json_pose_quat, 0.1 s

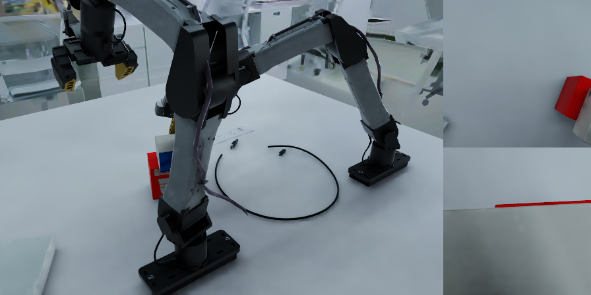R 243 197 131, 20 62 -76, 92 -39 -7, 94. L 273 354 326, 48 -1 -87, 2 -100 2, 94. Camera -492 598 589, 71 -52 -48, -59 -81 0
{"right": {"position": [0.243, 0.197, 0.131], "rotation": [0.219, -0.787, -0.509, -0.272], "gripper": 0.094}, "left": {"position": [0.273, 0.354, 0.326], "rotation": [0.009, 0.968, 0.013, 0.250], "gripper": 0.094}}

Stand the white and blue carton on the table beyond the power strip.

{"right": {"position": [0.241, 0.192, 0.120], "rotation": [0.194, -0.778, -0.525, -0.284]}}
